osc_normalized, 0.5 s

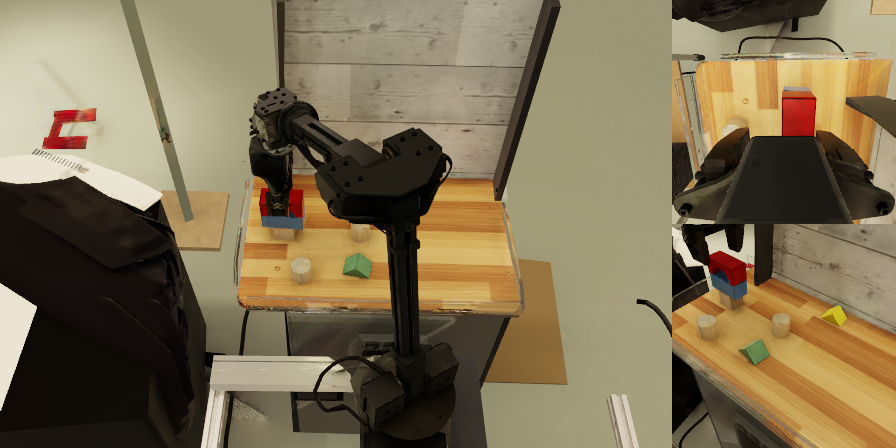R 284 160 110, 0 1 -100, 100 -2 0, 55. Camera -298 70 809, 60 2 -80, 2 -100 0

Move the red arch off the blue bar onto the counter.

[0.075, 0.027, -0.127, -0.024, 0.009, -0.002, -0.99]
